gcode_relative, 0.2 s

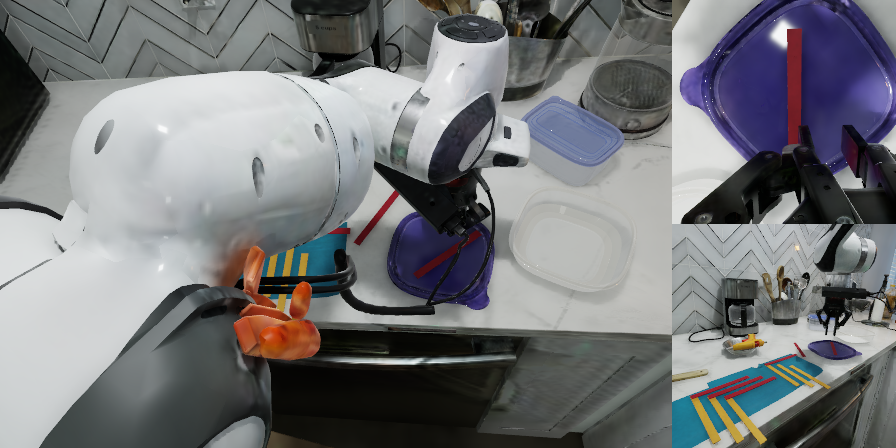R 474 -174 68, -1 0 -100, 66 75 -1, 28. Camera 27 -191 702, 53 25 -81, 26 -96 -12

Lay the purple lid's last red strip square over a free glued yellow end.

G91 G1 X-5.8 Y-7.4 Z-15.6 A0.3 B-0.4 C-0.2 S26.9
